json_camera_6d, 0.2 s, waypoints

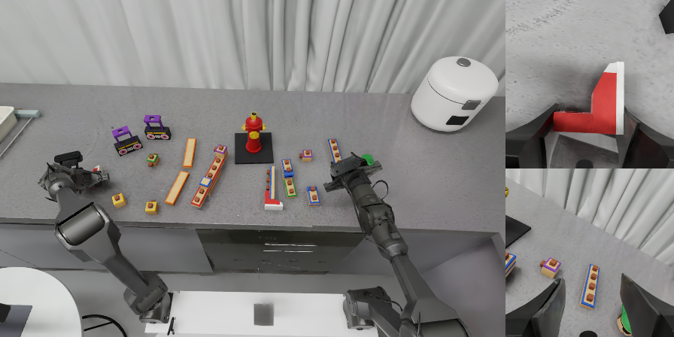R 265 -21 852, -10 -61 79, 88 -42 -22, 54. L -546 43 994, -12 7 99, 98 -18 13, 54. Camera 870, 0 -55 -83
{"right": {"position": [0.265, -0.021, 0.852], "rotation": [-0.463, -0.671, -0.579, 0.881, -0.421, -0.217], "gripper": 0.054}, "left": {"position": [-0.546, 0.043, 0.994], "rotation": [-0.184, -0.982, 0.048, 0.976, -0.177, 0.127], "gripper": 0.054}}

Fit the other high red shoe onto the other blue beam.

{"right": {"position": [0.265, -0.021, 0.852], "rotation": [-0.462, -0.671, -0.580, 0.881, -0.420, -0.217], "gripper": 0.056}, "left": {"position": [-0.545, 0.031, 0.975], "rotation": [-0.173, -0.983, 0.053, 0.979, -0.166, 0.118], "gripper": 0.013}}
